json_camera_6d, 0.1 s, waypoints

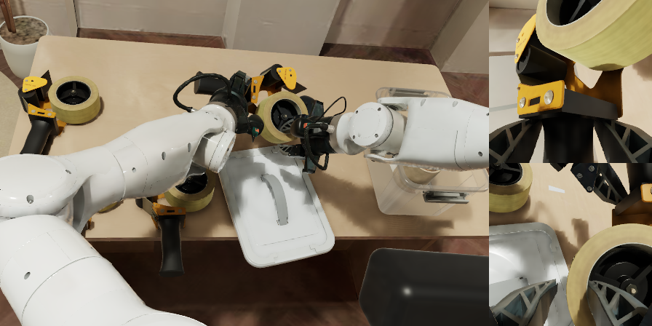R 82 -50 947, -62 2 78, 14 -98 14, 34. L -11 -160 953, 25 -48 84, -34 77 54, 44. Camera 853, 17 -56 -81
{"right": {"position": [0.082, -0.050, 0.947], "rotation": [-0.772, -0.193, -0.606, 0.137, -0.981, 0.137], "gripper": 0.034}, "left": {"position": [-0.011, -0.160, 0.953], "rotation": [0.908, 0.418, -0.028, -0.338, 0.771, 0.540], "gripper": 0.044}}

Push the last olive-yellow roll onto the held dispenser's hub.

{"right": {"position": [0.085, -0.053, 0.937], "rotation": [-0.771, -0.196, -0.606, 0.142, -0.981, 0.136], "gripper": 0.034}, "left": {"position": [-0.011, -0.159, 0.954], "rotation": [0.908, 0.418, -0.030, -0.338, 0.772, 0.539], "gripper": 0.000}}
